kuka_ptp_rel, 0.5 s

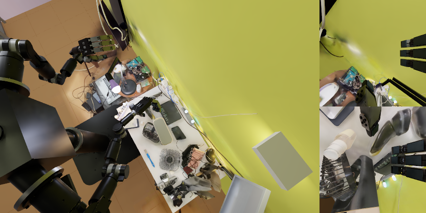R joints 121 -98 -131 -26 88 -36 -108, 451 -52 62, 1 -64 -77, -96 21 -18, 72, tips -113 -54 138, -129 -137 136, -103 -155 138, -80 -175 130. L joints -72 -79 -159 72 -138 -111 -36, 416 444 295, 78 2 -63, 63 -1 78, 114, tips -112 42 144, -161 174 130, -136 196 129, -109 216 121. Camera 393 -329 1278, 13 22 -97, 85 -52 0

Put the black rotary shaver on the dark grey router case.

R: PTP_REL {A1 -0.01, A2 -0.38, A3 -1.72, A4 1.24, A5 -1.14, A6 -1.10, A7 1.81}
R: GRIP(71.3)
